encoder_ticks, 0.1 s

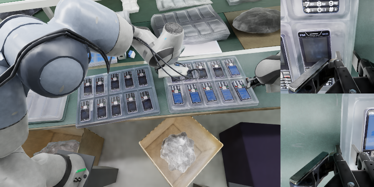R joints -12 23 5 -132 -1 161 -19, 543 -442 16, 9 2 -100, -22 98 0, 24. L joints -26 41 -10 -99 17 142 -59, 565 6 16, 8 2 -100, -22 98 0, 25. Camera 74 13 705, 45 16 -88, 17 -98 -9
1916,2309,2108,542,2038,3876,1837,24,1749,2513,1935,927,2241,3662,1376,25

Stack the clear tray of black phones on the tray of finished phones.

1919,2309,2106,542,2036,3876,1837,24,1750,2511,1935,925,2241,3659,1376,24
